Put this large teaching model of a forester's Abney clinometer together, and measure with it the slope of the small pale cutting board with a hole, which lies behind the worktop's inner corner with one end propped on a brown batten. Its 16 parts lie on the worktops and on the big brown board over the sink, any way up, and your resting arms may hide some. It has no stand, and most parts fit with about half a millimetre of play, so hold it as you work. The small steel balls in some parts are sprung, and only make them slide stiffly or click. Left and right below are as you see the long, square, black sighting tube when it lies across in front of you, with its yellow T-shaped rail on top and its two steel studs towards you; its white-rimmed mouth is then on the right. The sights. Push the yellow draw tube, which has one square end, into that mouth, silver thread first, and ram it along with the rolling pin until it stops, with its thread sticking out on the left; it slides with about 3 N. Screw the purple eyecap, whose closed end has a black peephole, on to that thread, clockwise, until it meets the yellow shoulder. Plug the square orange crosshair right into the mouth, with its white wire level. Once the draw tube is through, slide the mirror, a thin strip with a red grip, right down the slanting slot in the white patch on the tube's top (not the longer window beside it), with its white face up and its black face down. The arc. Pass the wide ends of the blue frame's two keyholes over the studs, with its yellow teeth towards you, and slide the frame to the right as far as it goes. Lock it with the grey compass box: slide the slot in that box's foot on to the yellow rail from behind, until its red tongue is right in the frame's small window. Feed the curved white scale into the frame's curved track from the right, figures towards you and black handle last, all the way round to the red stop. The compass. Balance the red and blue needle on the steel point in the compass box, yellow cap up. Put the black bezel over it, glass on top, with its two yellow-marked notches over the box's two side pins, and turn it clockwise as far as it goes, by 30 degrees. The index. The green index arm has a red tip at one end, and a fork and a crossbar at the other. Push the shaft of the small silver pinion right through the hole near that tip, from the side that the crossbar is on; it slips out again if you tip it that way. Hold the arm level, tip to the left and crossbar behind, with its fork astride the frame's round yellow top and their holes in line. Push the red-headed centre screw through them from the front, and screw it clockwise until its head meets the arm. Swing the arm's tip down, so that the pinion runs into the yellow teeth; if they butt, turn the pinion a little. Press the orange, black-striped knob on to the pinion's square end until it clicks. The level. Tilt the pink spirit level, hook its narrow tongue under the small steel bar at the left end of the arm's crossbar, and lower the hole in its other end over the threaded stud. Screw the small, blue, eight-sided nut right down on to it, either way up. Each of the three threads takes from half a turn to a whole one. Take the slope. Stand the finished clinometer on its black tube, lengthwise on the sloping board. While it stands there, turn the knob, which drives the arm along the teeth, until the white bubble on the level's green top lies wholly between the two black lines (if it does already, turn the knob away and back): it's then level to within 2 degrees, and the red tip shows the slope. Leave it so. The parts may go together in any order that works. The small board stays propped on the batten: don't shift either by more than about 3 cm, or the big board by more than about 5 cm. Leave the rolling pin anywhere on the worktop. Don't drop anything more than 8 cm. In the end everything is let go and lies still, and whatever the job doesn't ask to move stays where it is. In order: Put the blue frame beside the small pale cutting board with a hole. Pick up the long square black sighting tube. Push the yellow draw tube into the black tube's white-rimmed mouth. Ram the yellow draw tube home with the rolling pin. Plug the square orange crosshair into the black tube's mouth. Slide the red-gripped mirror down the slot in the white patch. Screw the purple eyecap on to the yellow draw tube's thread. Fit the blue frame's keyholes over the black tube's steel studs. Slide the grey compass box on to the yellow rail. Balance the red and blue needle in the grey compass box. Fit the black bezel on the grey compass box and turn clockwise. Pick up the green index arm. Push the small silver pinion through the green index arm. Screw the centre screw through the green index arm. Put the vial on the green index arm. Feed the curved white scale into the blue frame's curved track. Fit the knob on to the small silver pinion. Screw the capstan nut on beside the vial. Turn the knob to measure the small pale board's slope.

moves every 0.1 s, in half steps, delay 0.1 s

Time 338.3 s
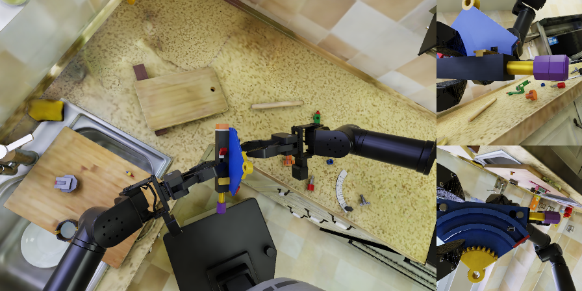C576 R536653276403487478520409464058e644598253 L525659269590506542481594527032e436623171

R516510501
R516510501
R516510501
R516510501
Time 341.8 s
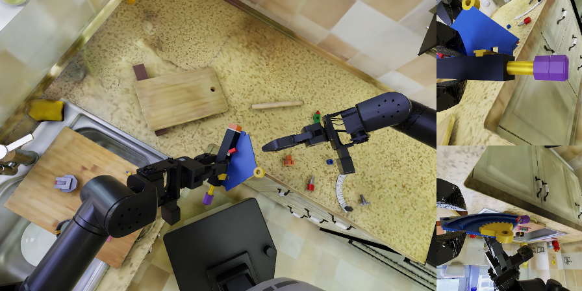C576 R555659279410538478462408493030e652583250 L527669273574559532433561543032e437614186

R504502501498500492500 L507512500502502511490
R502502501497500493500 L507512500502502508490
R502502501496500495500 L506510499502504508490
R502502501499498494500 L503510499502504508490
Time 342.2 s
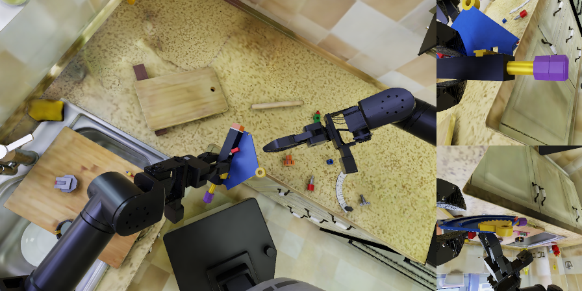C576 R556660279412542477457410496030e652582250 L529671274571563532430555545032e438614189

R502502501499498494500 L503510502502502508490
R502502501498500496500 L501512503502500508490
R502502501498500496500 L502512501502500508490
L500508500501502506490
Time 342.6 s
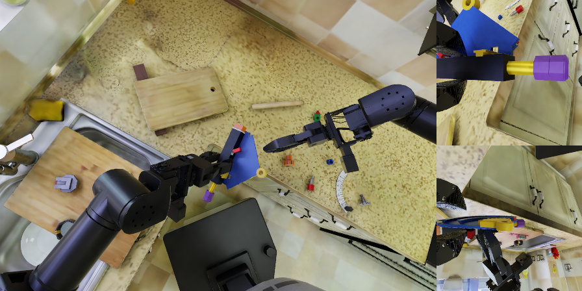C576 R557661279414545476454411497030e651582251 L530672274568566532428551547032e439613191

R499500502498498496500 L503508499501502506490
R500502500 L502510501501502506490
R499502502501500496500 L502512501503502507490
R502502501499500494500 L502510501503500507490
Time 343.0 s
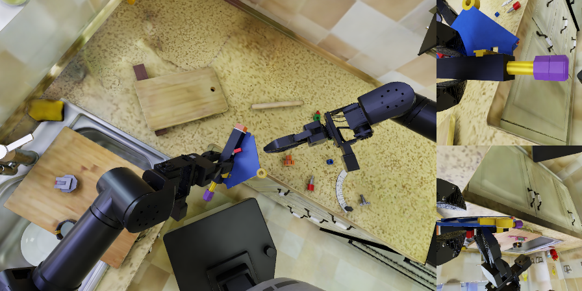C576 R557662279416547474452412498030e650582251 L531673275567568531428549549032e440613192

R500500500 L502510501500500507490
R500502500498500496500 L504508501501502506490
L503508499
L497508501
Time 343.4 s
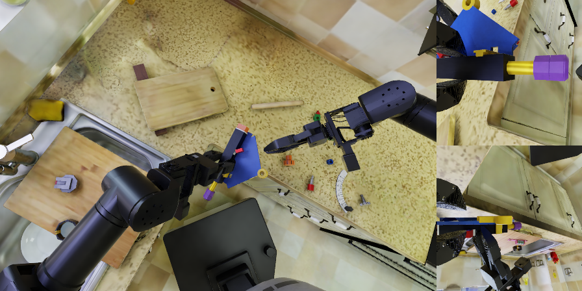C576 R558663279417549474449414499030e650581252 L531674275565570531426546550032e441613193

L498504499
L498504499
L497504501
L497504501
L497504501
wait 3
R494504498502500501493
R485508497502500501493
R483512493500500500495
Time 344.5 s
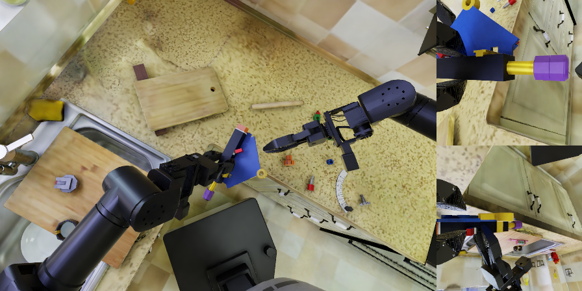C576 R557663279417549474449414499027e649581252 L531675275564570532426545550032e441613193

R486510493
R487508494
R487508494
R487510494
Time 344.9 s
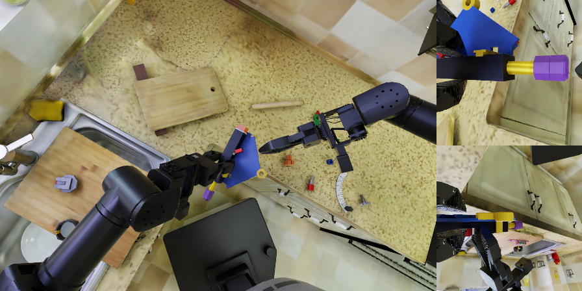C576 R554664278417549475449414499024e649582253 L531675275564570532426545550032e441613193

R490510493
R490508493503500499500
R492506494
R492504494
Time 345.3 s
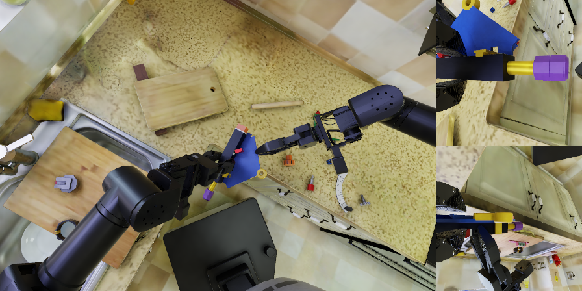C576 R552666277417550475449414498024e648582253 L531675275564570532426545550032e441613193

R494504498
R492504497
R492504497
R493504495
